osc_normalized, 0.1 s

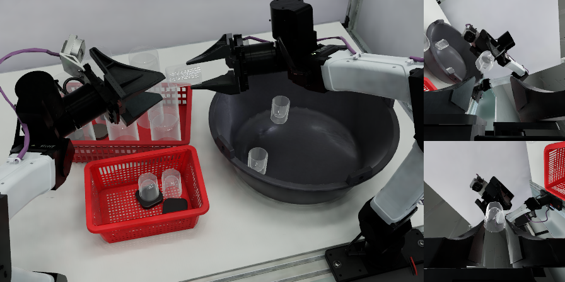R 272 -18 299, 21 97 -14, -43 -4 -90, 40. L 247 60 306, 38 -91 14, -41 -3 91, 77. Camera -434 140 885, 67 -18 -72, -26 -97 0

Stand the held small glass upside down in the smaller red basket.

[0.000, 0.000, 0.000, 0.000, 0.000, 0.000, 1.00, 0.000, 0.000, 0.000, 0.000, 0.000, 0.000, -0.67]
